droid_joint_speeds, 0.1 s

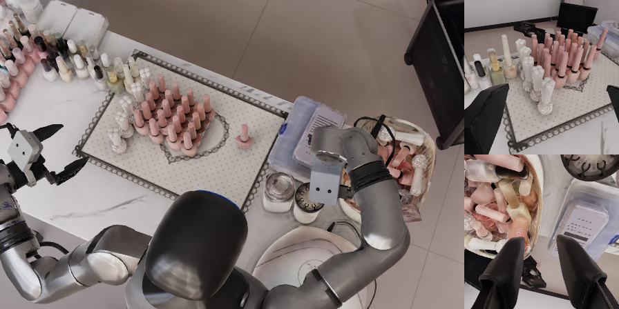R joints -113 -56 88 16 -8 -59 81, 320 -129 166, 23 -18 -96, -12 97 -21, 27. L joints 21 41 66 1 -36 21 -82, 166 343 160, 86 -46 -23, -47 -88 4, 82. Camera -163 -116 1320, 34 14 -93, 38 -93 0

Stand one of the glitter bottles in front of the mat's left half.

[0.00, -0.60, 0.38, 0.15, 0.42, 0.28, -0.06, 0.66, 0.00, 0.00, 0.00, 0.00, 0.00, 0.00, 0.00, 0.00]
